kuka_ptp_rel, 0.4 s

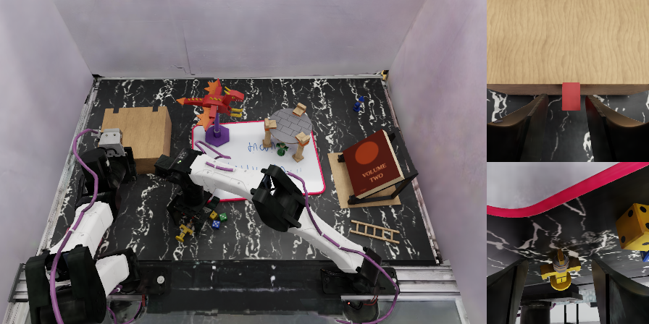R joints 64 150 134 -76 -13 90, 157 167 13, -21 5 -98, -44 -90 5, 67. L joints 12 61 22 11 7 4, 314 352 102, 88 6 -47, 7 -100 0, 41. Camera -168 12 930, 51 -1 -86, 0 -100 1

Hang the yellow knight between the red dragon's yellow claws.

R: PTP_REL {A1 0.06, A2 0.23, A3 -0.15, A4 0.32, A5 0.35, A6 0.32}
R: GRIP(67.4)
L: PTP_REL {A1 0.80, A2 -7.54, A3 0.04, A4 -7.23, A5 0.62, A6 0.48}
L: GRIP(42.3)
